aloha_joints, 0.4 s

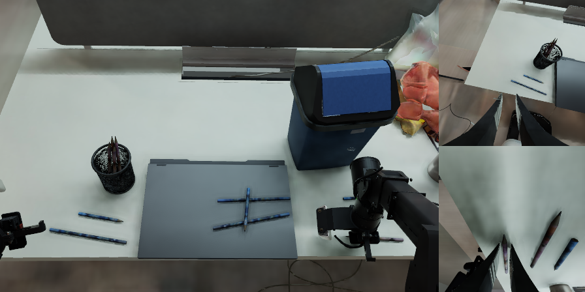R joints -3 111 73 -50 9 -90, 350 -338 13, 0 -17 -99, 100 -3 0, 15. L joints 13 51 53 -48 0 0, 253 373 203, 66 16 -73, 26 -96 2, 24. Camera -4 -2 856, 57 0 -82, 5 -100 3
[0.234, 0.883, 0.922, -0.841, 0.003, 0.002, 0.27, -0.047, 1.942, 1.271, -0.866, 0.164, -1.564, 0.18]

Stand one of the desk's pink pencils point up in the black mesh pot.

[0.234, 0.883, 0.922, -0.841, 0.003, 0.002, 0.28, -0.042, 1.923, 1.296, -0.910, 0.166, -1.558, 0.00]
